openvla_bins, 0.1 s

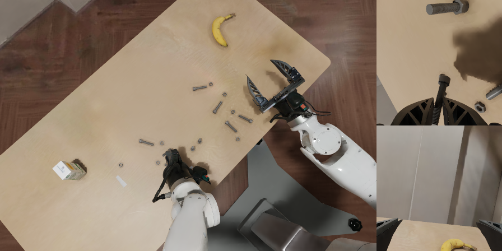R 214 -153 762, -62 -78 8, 78 -62 -3, 79. L -67 94 827, -32 -45 83, 4 87 49, 8. Camera 892, -1 -23 -97

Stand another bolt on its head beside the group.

128 128 128 128 128 128 255 139 129 130 114 113 155 5
